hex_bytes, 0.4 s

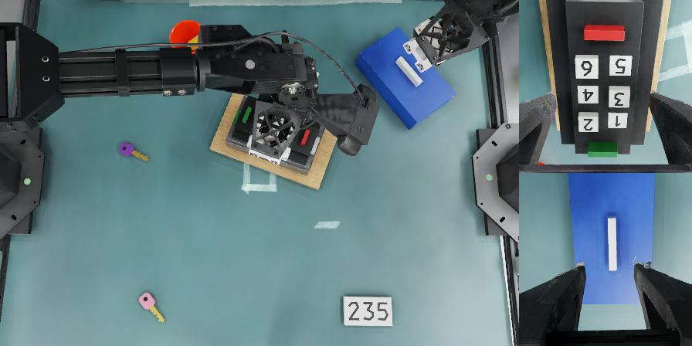R 251 629 330, -17 97 16, 81 5 58, 34. L 26 675 223, -2 100 2, -35 1 -94, 65. Camera 769, -1 98 21, 100 1 0

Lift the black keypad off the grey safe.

80080080080080080079F8068048757F57E97FC000
